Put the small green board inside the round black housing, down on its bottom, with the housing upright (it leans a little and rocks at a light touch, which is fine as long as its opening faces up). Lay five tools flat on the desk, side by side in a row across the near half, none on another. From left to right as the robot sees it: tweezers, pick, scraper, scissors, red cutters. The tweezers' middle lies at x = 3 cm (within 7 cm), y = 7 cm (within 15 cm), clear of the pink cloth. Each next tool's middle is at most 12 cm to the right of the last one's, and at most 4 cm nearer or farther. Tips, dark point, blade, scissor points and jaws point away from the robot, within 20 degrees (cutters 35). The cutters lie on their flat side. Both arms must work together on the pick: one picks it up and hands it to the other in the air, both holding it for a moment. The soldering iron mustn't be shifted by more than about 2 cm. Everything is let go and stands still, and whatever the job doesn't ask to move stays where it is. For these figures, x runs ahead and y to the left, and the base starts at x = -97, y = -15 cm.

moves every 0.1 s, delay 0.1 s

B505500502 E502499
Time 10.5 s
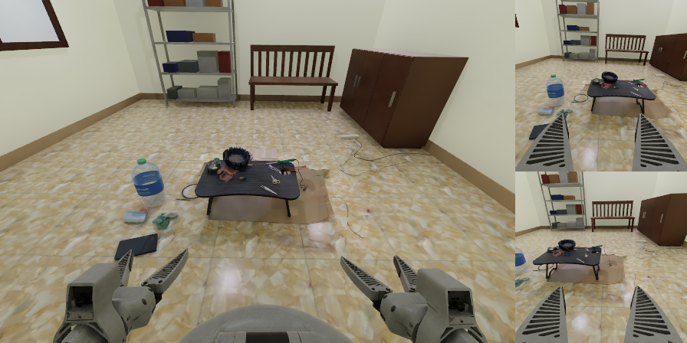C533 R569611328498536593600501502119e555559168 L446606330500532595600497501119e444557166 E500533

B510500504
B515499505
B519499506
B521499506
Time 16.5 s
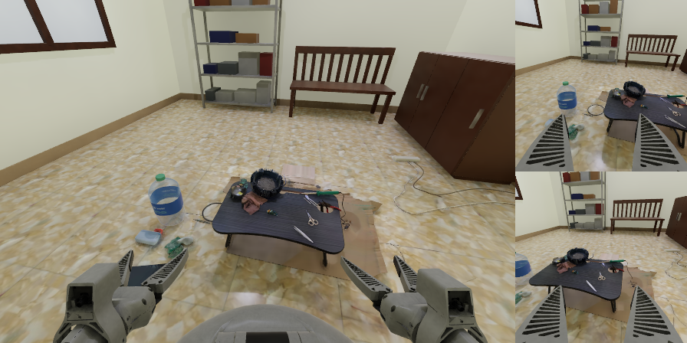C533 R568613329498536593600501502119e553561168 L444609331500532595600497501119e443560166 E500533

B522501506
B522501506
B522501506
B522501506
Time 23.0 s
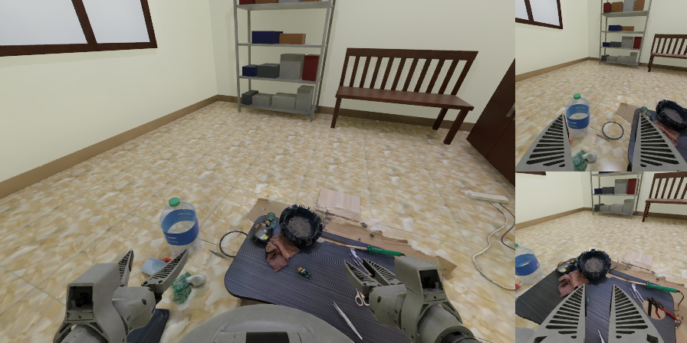C533 R563626330490552585599501510039e559581177 L444610329500532595600497500119e441561164 E500533

R491515517492494498500
R488522518489493497500
R489517515491494498500
R489516517491493497500
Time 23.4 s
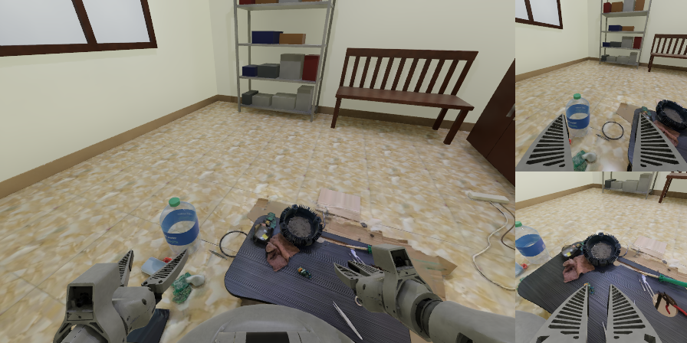C533 R559635335485565575598501519034e568599197 L444610329500532595600497500119e441561164 E500533

R486524517489492497500e573509559
R497520514490494495500e581501564
R499524516487494494500e586492578
R499532519483492492500e581487595
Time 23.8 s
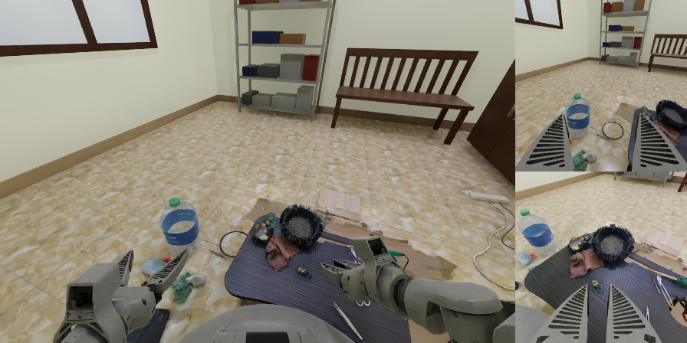C533 R552642339479571567596502527034e582604214 L444610329500532595600497500119e441561164 E500533

R503527519485493492500e567484586
R506530522483492490500e552482593
R507533526483492489500e538480595
R511520527490495490500e525481571
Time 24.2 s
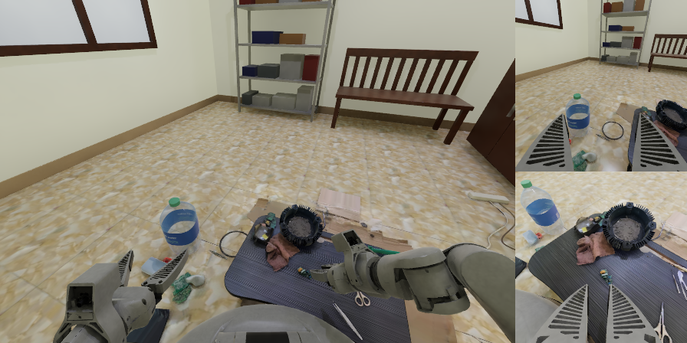C533 R546654340476584549593504538034e599602237 L444610329500532595600497500119e441561164 E500533

R511510531494496492500
R496515521492495495500
R495514521493495495500
R498504517497497497500e506485530
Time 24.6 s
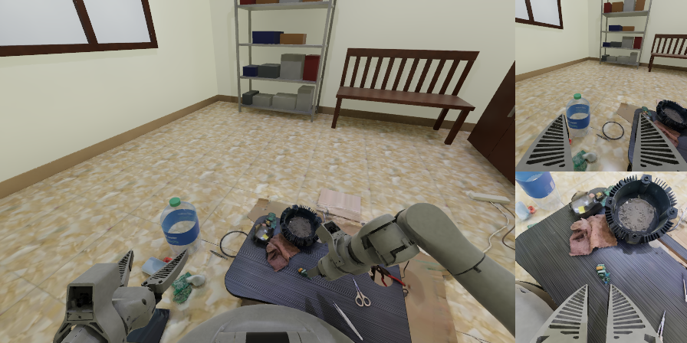C533 R546663347482592535590500545034e603597260 L444610329500532595600497500119e441561164 E500533

R499503513498498498500e506486524
R499506511497498497500
R498507511496498497500
R496505509497498498500e499489521
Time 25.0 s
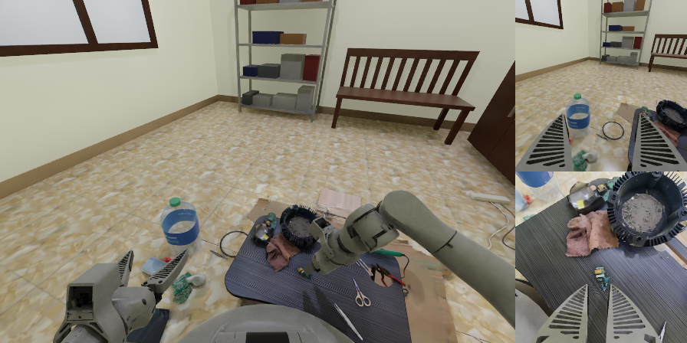C533 R546667351485594530588499548034e603593270 L444610329500532595600497500119e441561164 E500533

R496504506498498499500e505487517
R500500509499499499500
R501501509499499499500
R499504505498499499500
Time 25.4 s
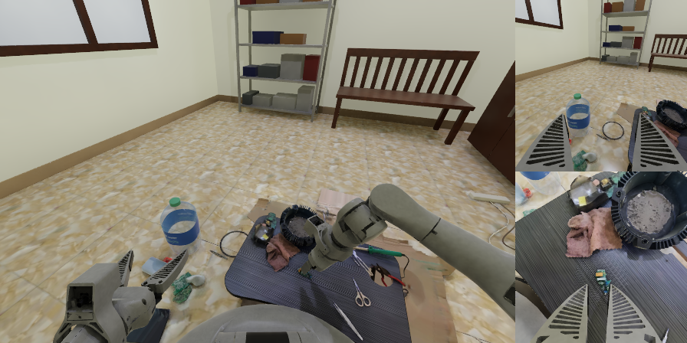C533 R544669353486595526587499550034e603589276 L444610329500532595600497500119e441561164 E500533

R498505503498498498500e504488513
R498504503e508484513
R502495510
R502496506
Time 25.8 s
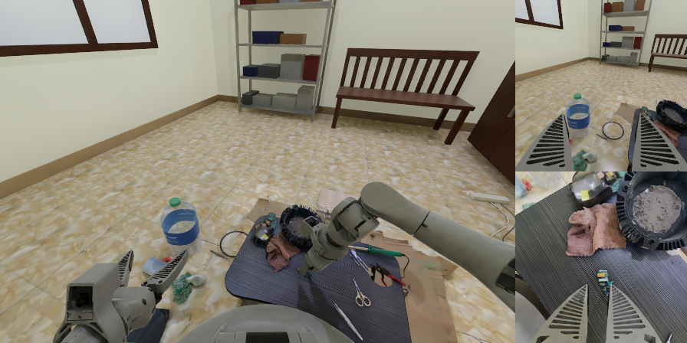C533 R543671353487596523585499552034e603587280 L444610329500532595600497500119e441561164 E500533

hold
hold
hold
hold
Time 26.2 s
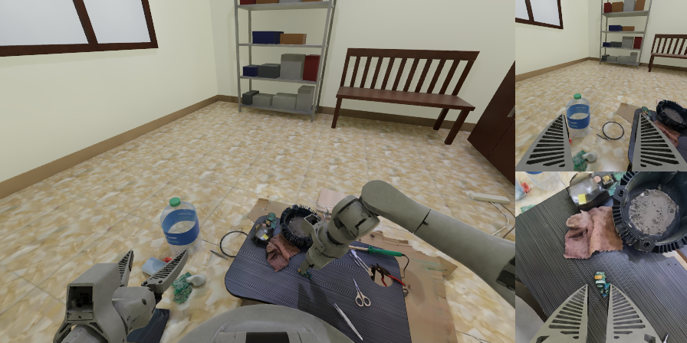C533 R544670354487596524585499552034e603586281 L444610329500532595600497500119e441561164 E500533

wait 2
R497508504499498500500
R496514507499496500500
R497512507500496500500e501493508
R496508506500496500500e505488509
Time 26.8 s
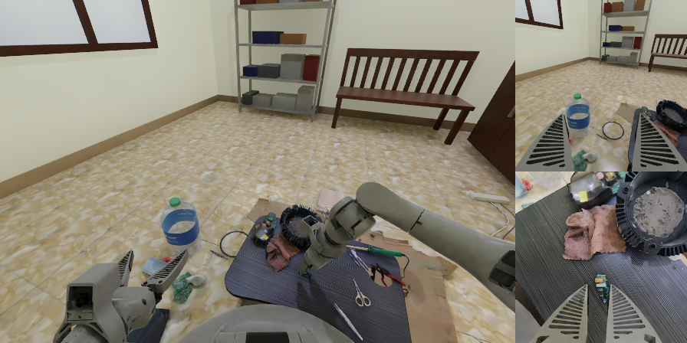C533 R542675355486597522584500555034e602586282 L444610329500532595600497500119e441561164 E500533

R500503514501497500500
R500502514502497500500
R498504508
R499505503e505489507
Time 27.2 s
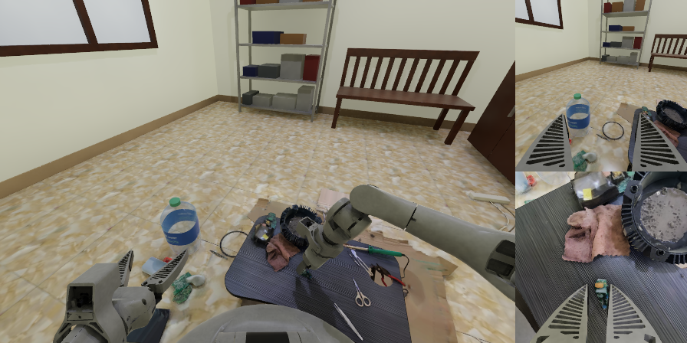C533 R541677357485596522581500559034e603583285 L444610329500532595600497500119e441561164 E500533

R500505503e506487507
R502498509
R501499507
R501503501
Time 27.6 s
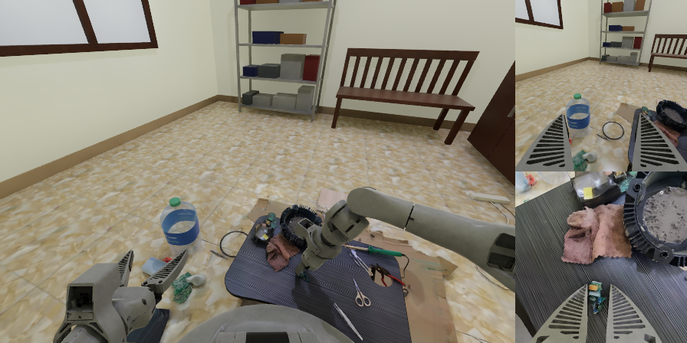C533 R541679358484596522581500559034e604580287 L444610329500532595600497500119e441561164 E500533

R502503502e503493504
R501503501e504491505
R501498506
R501498505
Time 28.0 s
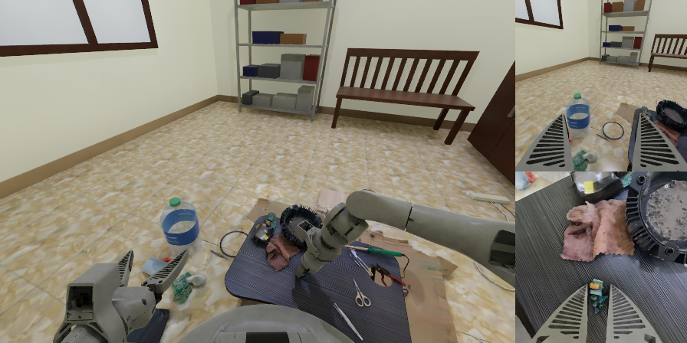C533 R541680357485596522581500559034e605579287 L444610329500532595600497500119e441561164 E500533

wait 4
R501498501
R501495501
R501486499
R500478498
